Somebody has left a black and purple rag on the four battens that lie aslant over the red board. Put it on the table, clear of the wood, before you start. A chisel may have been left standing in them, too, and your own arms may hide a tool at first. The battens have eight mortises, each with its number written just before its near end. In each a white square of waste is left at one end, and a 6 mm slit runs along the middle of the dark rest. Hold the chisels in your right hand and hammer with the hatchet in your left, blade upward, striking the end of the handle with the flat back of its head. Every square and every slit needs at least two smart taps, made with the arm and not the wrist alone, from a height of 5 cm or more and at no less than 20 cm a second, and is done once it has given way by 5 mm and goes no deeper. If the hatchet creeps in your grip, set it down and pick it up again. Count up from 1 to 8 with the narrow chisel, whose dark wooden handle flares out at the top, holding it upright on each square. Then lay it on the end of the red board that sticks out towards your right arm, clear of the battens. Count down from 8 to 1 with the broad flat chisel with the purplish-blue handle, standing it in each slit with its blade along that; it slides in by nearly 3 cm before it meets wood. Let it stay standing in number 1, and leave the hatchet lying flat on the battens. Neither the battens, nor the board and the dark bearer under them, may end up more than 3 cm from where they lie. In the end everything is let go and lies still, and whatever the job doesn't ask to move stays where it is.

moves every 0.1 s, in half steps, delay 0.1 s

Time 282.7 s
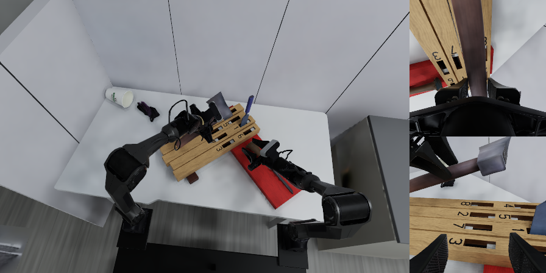C563 R548726357433527569572504569056 L509729377533585542452477585034

R497514492494498497500 L480604439451492518490
R498514493 L482602470467498521490
R498514496 L483602489477502522490
R498512496 L481598494481504523490
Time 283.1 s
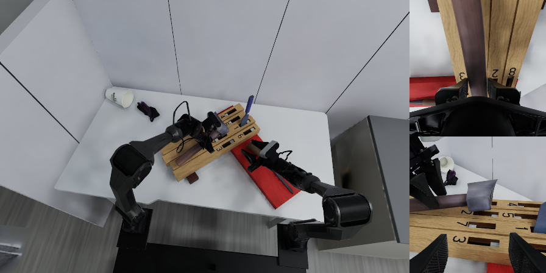C563 R547727356432528568572505570056 L508742367527594520446498584034

R498512496 L483576495485504519490
R500510497 L483554498491504516490
R500508497 L483536498494504513490
R500504500 L483526498496504510490
